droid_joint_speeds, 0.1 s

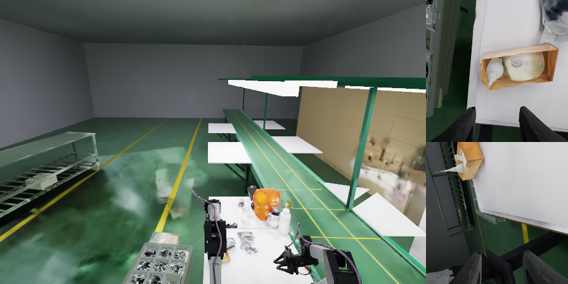R joints -14 61 25 -38 -60 21, 201 -130 118, 35 81 -48, -24 -42 -88, 32. L joints -8 111 102 -76 -1 -8, 383 181 161, 9 0 -100, 1 -100 0, 36. Camera -575 336 1035, 95 -15 -28, -16 -99 0

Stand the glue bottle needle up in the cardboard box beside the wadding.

done
